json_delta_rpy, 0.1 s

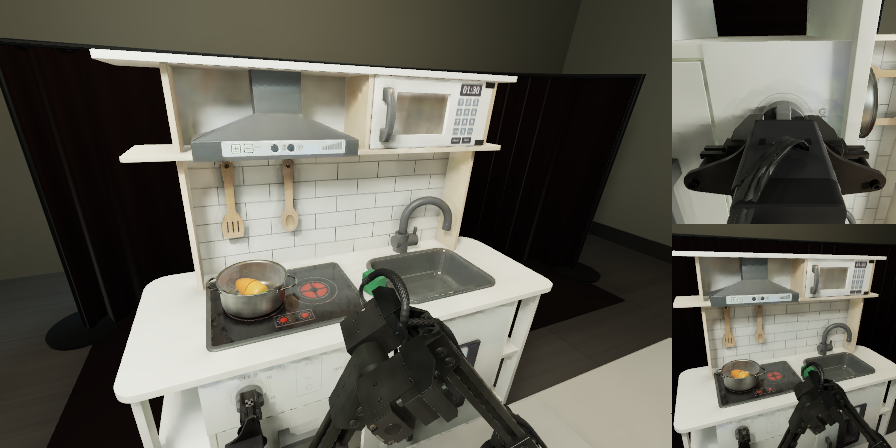R 229 264 -65, 100 -5 1, -1 -1 100, 31. Camera -104 289 354, 84 -39 -38, -41 -91 3

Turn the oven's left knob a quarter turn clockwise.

{"arm": {"position": {"x": -9.2, "y": 0.5, "z": 0.0}, "rotation": {"roll": 0.3, "pitch": -0.4, "yaw": 0.0}, "grip": 0.70}}
